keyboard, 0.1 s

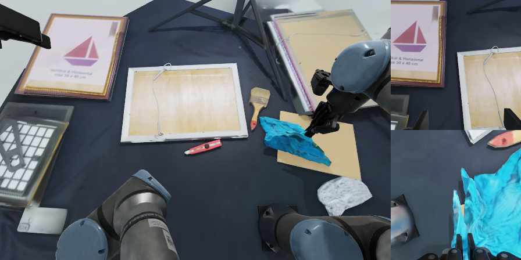R 360 487 161, -20 89 -40, 38 45 81, 9. L -311 223 246, 0 88 47, 100 1 -2, 87. Camera 633, 0 94 33, 100 0 0

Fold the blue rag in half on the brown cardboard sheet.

R> d6 f8 w11 k3 j1 x9
